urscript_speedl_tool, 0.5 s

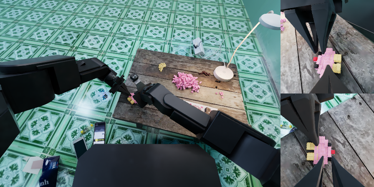R -11 536 293, -39 83 40, 73 1 68, 14. L -57 547 308, 75 49 -44, -59 19 -79, 0. Base. Camera 570, 0 87 50, 100 0 0

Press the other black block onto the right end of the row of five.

speedl(in_tool([0.002, -0.002, -0.004, 0.01, 0.00, 0.00]), a=5) # right
rq_move(217) # right
speedl(in_tool([0.014, -0.003, -0.011, 0.01, 0.00, 0.02]), a=5) # left
rq_move(255) # left
set_base([0.000, 0.000, 0.000])
